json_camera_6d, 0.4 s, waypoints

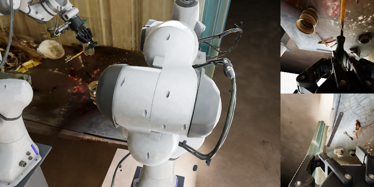R 172 -119 1048, 9 47 88, -99 -1 11, 74. L -260 -262 1343, 57 77 28, 25 -50 83, 20. Camera 897, 0 -78 -62
{"right": {"position": [0.172, -0.119, 1.048], "rotation": [-0.054, 0.882, -0.467, -0.994, -0.005, 0.106], "gripper": 0.074}, "left": {"position": [-0.260, -0.262, 1.343], "rotation": [-0.779, 0.404, 0.480, 0.255, -0.495, 0.830], "gripper": 0.020}}

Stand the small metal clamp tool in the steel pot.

{"right": {"position": [0.132, -0.097, 1.179], "rotation": [0.242, 0.770, -0.590, -0.968, 0.234, -0.091], "gripper": 0.063}, "left": {"position": [-0.260, -0.262, 1.343], "rotation": [-0.779, 0.404, 0.480, 0.255, -0.495, 0.830], "gripper": 0.000}}
